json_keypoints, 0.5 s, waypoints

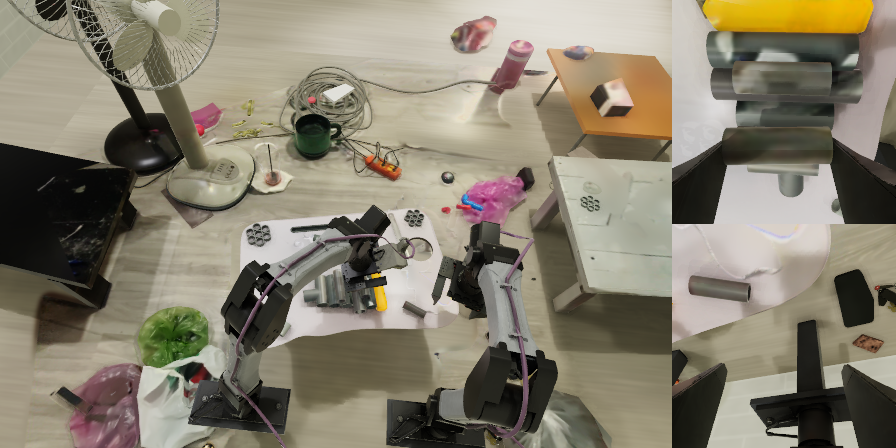R 246 -256 128, 15 -1 -99, -30 -95 -3, 86. L 317 -9 96, 12 -27 -96, -97 -22 -6, 73. Camera -110 21 985, 55 3 -84, 9 -100 2
{"right": {"points": [228.8, -254.5, 246.4, 262.1, -205.5, 129.2, 230.5, -307.1, 126.1]}, "left": {"points": [301.8, 22.9, 211.1, 271.2, -19.4, 93.4, 362.0, 1.6, 99.3]}}

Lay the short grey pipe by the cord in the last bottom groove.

{"right": {"points": [228.6, -254.3, 245.9, 262.7, -205.6, 128.8, 230.5, -307.3, 125.8]}, "left": {"points": [304.8, 18.1, 194.8, 289.9, -15.7, 77.6, 341.1, -4.0, 79.5]}}
